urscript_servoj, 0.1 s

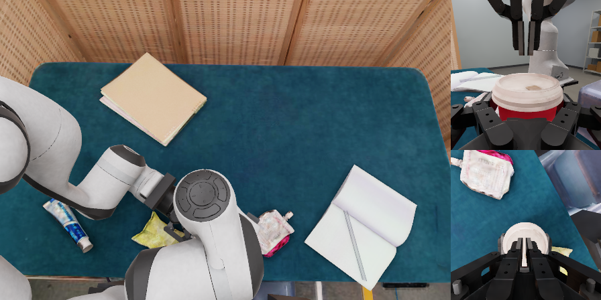R joints 1 -38 53 -160 39 128 94, 224 16 177, 0 0 -100, -88 47 0, 6. L joints 25 31 -22 -147 -55 99 125, 230 30 103, -47 -88 -3, -88 47 1, 74. Camera 143 -20 861, 37 4 -93, 10 -99 0
servoj([0.0218, -0.6671, 0.9254, -2.8003, 0.6770, 2.2334, 1.6406]) # right
rq_move(238) # right
servoj([0.4282, 0.5419, -0.3758, -2.5632, -0.9535, 1.7199, 2.1840]) # left
rq_move(34) # left

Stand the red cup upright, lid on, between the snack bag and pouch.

servoj([0.0218, -0.6662, 0.9255, -2.8003, 0.6770, 2.2338, 1.6406]) # right
servoj([0.4336, 0.5522, -0.3705, -2.5542, -0.9449, 1.7240, 2.1837]) # left
rq_move(35) # left
